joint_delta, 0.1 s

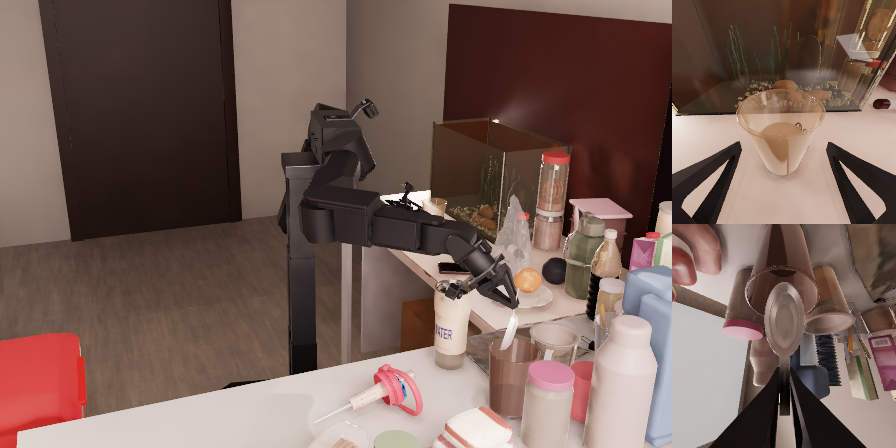R joints 66 70 -70 -75 99 -1 -45, 360 -783 247, 58 -39 -71, 54 84 -1, 11. L joints -18 -13 2 110 12 11 -13, 487 299 64, 97 14 -19, 14 -99 0, 99. Torso joints 50. Base. Camera -205 -2019 896, 15 93 -34, 99 -16 0

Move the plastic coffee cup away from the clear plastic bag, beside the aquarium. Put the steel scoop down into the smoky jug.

R500500537509491499535493 L462506499537487504491495 B500500500
